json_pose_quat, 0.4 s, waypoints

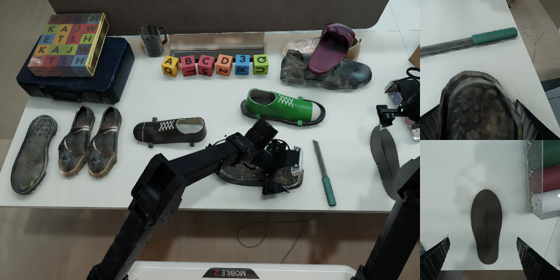R 442 -467 102, 4 1 -100, 1 -100 -1, 86. L 322 -167 12, -15 -71 -69, -98 18 3, 87. Camera -1 -4 853, 46 8 -88, 4 -100 -6
{"right": {"position": [0.442, -0.467, 0.102], "rotation": [0.007, -1.000, -0.003, -0.020], "gripper": 0.086}, "left": {"position": [0.322, -0.167, 0.012], "rotation": [0.309, 0.594, -0.702, 0.242], "gripper": 0.087}}

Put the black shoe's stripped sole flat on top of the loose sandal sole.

{"right": {"position": [0.446, -0.457, 0.107], "rotation": [0.008, -0.999, -0.030, -0.035], "gripper": 0.088}, "left": {"position": [0.329, -0.127, 0.016], "rotation": [0.308, 0.590, -0.705, 0.245], "gripper": 0.088}}
